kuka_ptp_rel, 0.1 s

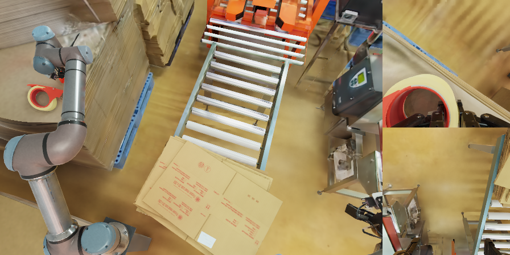R joints 44 -126 112 -95 -70 -41, 374 -468 1268, 47 0 -88, 1 100 0, 88. L joints 117 -48 45 -87 -90 -104, 632 866 1100, 0 0 -100, -75 -66 0, 19. Camera 83 41 2126, 42 14 -90, 32 -95 0

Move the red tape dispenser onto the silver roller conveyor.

L: PTP_REL {A1 -0.01, A2 0.00, A3 -0.11, A4 0.10, A5 0.00, A6 -0.02}
L: GRIP(58.5)
